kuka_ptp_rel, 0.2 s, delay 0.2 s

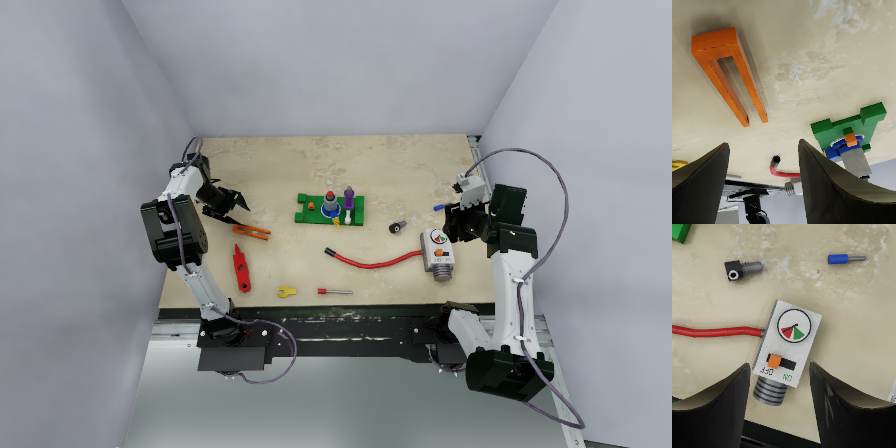R joints -12 52 57 -52 -22 -25, 239 -307 215, 68 24 -70, 34 -94 1, 45. L joints 13 113 85 -61 17 -50, 358 313 78, 8 -27 -96, 89 -42 19, 53. Camera -163 8 966, 48 0 -88, -1 -100 -1

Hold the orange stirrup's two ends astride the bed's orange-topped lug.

R: GRIP(45.1)
L: PTP_REL {A1 0.16, A2 0.76, A3 -0.43, A4 0.76, A5 -0.19, A6 -0.42}
L: GRIP(53.4)
